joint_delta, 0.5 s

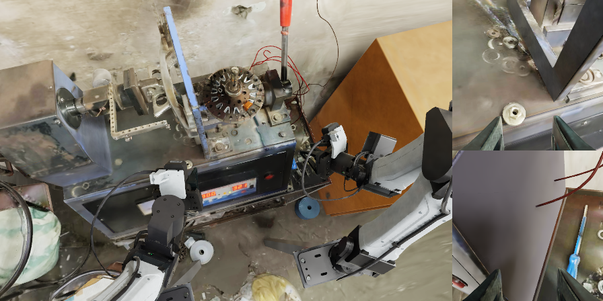R joints -35 118 21 32 -48 -37, 283 -274 249, 67 44 -60, 35 -90 -27, 41. L joints -34 84 9 45 -9 -16, 284 73 354, 80 -34 -49, -30 -94 16, 38. Camera 122 17 1015, 28 -7 -96, -26 -97 0

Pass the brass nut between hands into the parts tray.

R500500500500500500501 L445673496680361542501
